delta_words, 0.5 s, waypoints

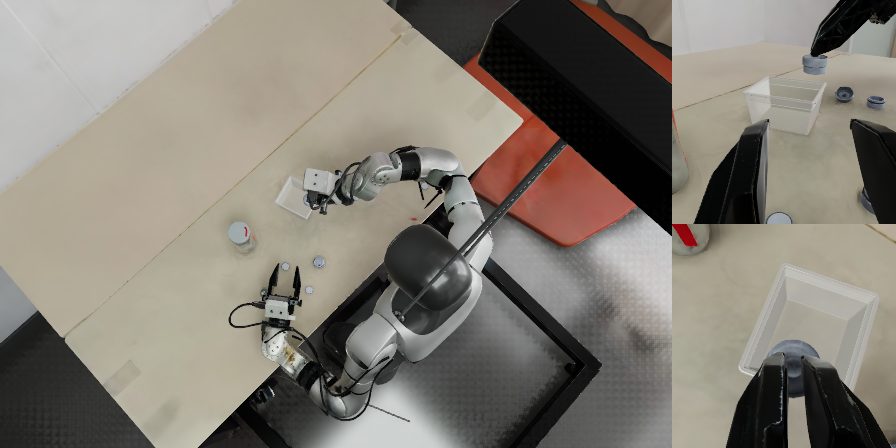R -56 1290 440, -68 72 9, 14 1 99, 8. L -107 1305 272, 14 -9 99, 99 -3 -14, 39. Camera 1392, 0 96 28, 100 0 0

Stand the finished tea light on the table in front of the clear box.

R left 13 down 4 away 13 cw 6 close 8 L left 7 up 2 near 3 ccw 2 tipleft 1 open 1
